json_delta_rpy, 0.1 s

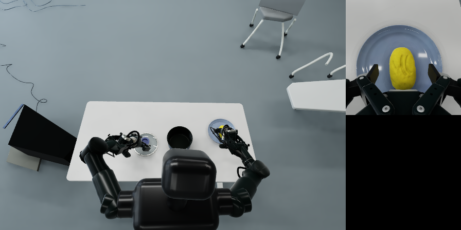R 506 -346 65, 53 -10 -84, -10 -99 5, 88. L 432 187 43, 35 -37 -86, 72 69 0, 86. Camera -104 10 1360, 49 -1 -87, -1 -100 0

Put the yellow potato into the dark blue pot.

{"right": {"position": {"x": 2.4, "y": -2.3, "z": -4.7}, "rotation": {"roll": -0.2, "pitch": -0.1, "yaw": -0.1}}, "left": {"position": {"x": -4.4, "y": 4.5, "z": 11.8}, "grip": 1.00}}
